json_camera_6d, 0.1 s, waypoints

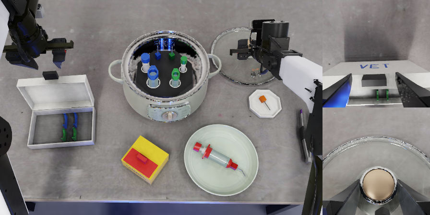R 282 -192 895, -3 -35 94, 100 -4 1, 45. L -287 -105 719, -1 39 92, 100 -5 4, 55. Camera 754, 0 -47 -88
{"right": {"position": [0.282, -0.192, 0.895], "rotation": [-0.034, -0.935, -0.353, 0.999, -0.042, 0.013], "gripper": 0.045}, "left": {"position": [-0.287, -0.105, 0.719], "rotation": [-0.063, -0.919, 0.388, 0.998, -0.053, 0.036], "gripper": 0.055}}

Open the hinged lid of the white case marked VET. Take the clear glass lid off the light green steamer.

{"right": {"position": [0.282, -0.196, 0.898], "rotation": [-0.035, -0.929, -0.368, 0.999, -0.041, 0.009], "gripper": 0.000}, "left": {"position": [-0.286, -0.102, 0.720], "rotation": [-0.064, -0.913, 0.403, 0.998, -0.057, 0.029], "gripper": 0.056}}
